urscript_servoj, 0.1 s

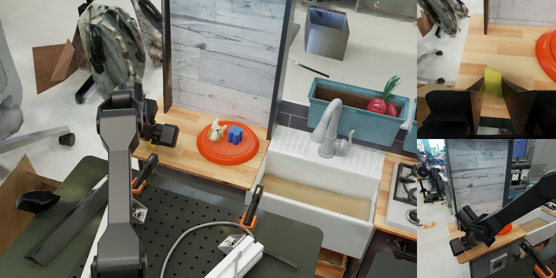R joints 29 162 111 -4 13 18, 546 264 31, 59 8 -80, 14 -99 0, 24. Camera -311 -283 982, 66 29 -69, 40 -92 1
servoj([0.5147, 2.8279, 1.9317, -0.0702, 0.2237, 0.3080])
rq_move(184)

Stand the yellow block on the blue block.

servoj([0.5147, 2.7854, 1.9121, -0.0935, 0.2237, 0.3081])
rq_move(199)
